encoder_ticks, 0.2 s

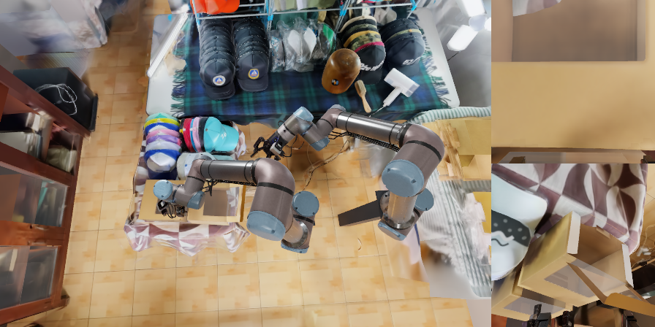R joints 135 -63 100 -142 -37 -71, 215 450 270, -45 68 -57, -83 -55 -1, 57. L joints 161 -69 106 -123 -91 -13, 58 807 134, -1 -7 -100, -100 9 0, 87. Camera -180 516 1456, 31 -1 -95, -5 -100 0
3579,1332,3184,434,1627,1241,57,3875,1268,3257,645,1014,1899,87

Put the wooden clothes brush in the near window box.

3579,1332,3184,434,1627,1241,57,3875,1280,3264,626,1014,1899,88
